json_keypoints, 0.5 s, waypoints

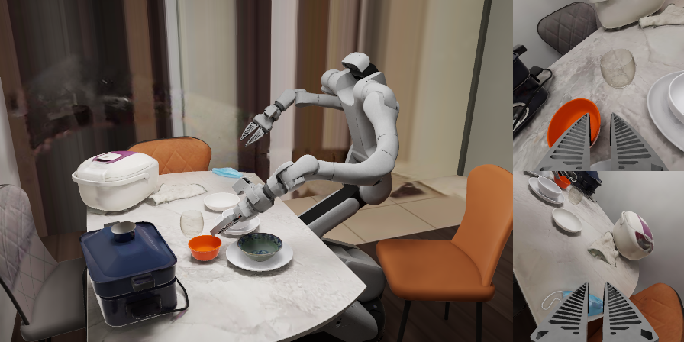R 356 -384 177, 80 25 -55, 58 -56 59, 26. L 691 287 71, 62 -41 -67, -72 -64 -27, 34. Camera 1067 1677 817, -33 -88 -34, -94 35 0
{"right": {"points": [260.4, -413.7, 242.2, 343.0, -370.8, 163.1, 369.5, -396.6, 190.0]}, "left": {"points": [616.8, 336.1, 152.0, 671.2, 269.8, 63.8, 710.3, 304.7, 78.4]}}

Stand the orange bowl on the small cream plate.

{"right": {"points": [260.5, -413.6, 242.3, 342.9, -370.6, 162.9, 369.7, -396.7, 190.2]}, "left": {"points": [635.0, 331.6, 122.7, 689.7, 264.5, 35.0, 729.6, 300.3, 50.2]}}
